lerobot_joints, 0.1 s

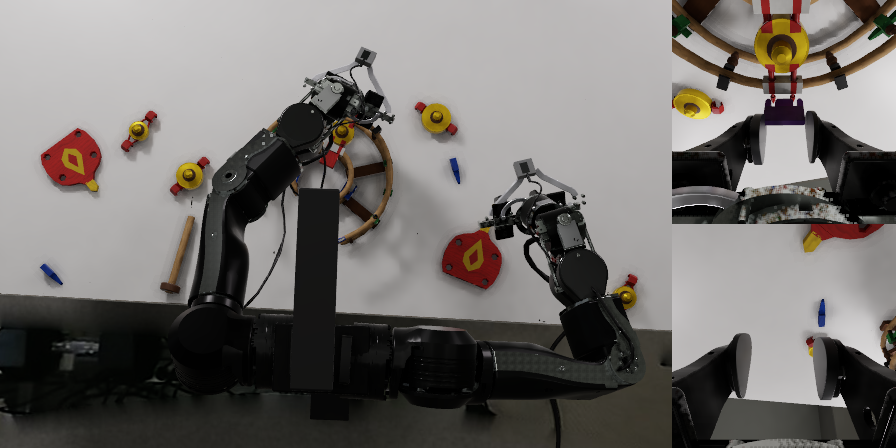R joints 7 67 -23 101 67 2 -53, 286 -307 148, 45 11 -89, -26 97 -1, 51. L joints -62 3 69 40 -57 14 58, 460 -20 105, 33 -13 -93, 37 93 0, 37. Camera 10 -17 1560, 15 1 -99, 7 -100 0
{"right_j1.pos": 6.6, "right_j2.pos": 67.1, "right_j3.pos": -22.7, "right_j4.pos": 100.6, "right_j5.pos": 66.7, "right_j6.pos": 2.5, "right_j7.pos": -52.8, "right_grip.pos": 60, "left_j1.pos": -61.6, "left_j2.pos": 2.8, "left_j3.pos": 69.1, "left_j4.pos": 40.0, "left_j5.pos": -57.1, "left_j6.pos": 13.6, "left_j7.pos": 58.2, "left_grip.pos": 44}

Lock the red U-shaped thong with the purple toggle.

{"right_j1.pos": 6.6, "right_j2.pos": 67.1, "right_j3.pos": -22.7, "right_j4.pos": 100.6, "right_j5.pos": 66.7, "right_j6.pos": 2.5, "right_j7.pos": -52.8, "right_grip.pos": 62, "left_j1.pos": -61.1, "left_j2.pos": 2.9, "left_j3.pos": 69.3, "left_j4.pos": 39.9, "left_j5.pos": -56.8, "left_j6.pos": 13.5, "left_j7.pos": 57.7, "left_grip.pos": 0}
